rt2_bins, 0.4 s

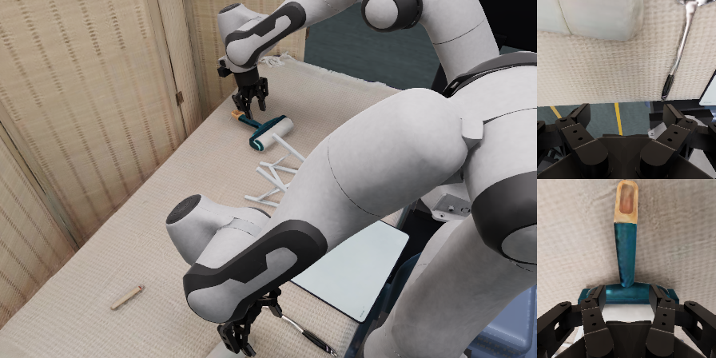R 622 -279 79, -27 7 -96, -28 -96 0, 51. L 261 371 142, -47 7 -88, -14 -99 0, 85. Camera 119 638 959, 29 -58 -76, -89 -45 0

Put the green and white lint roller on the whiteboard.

0 129 128 95 128 128 128 222 128 128 128 128 128 128 1
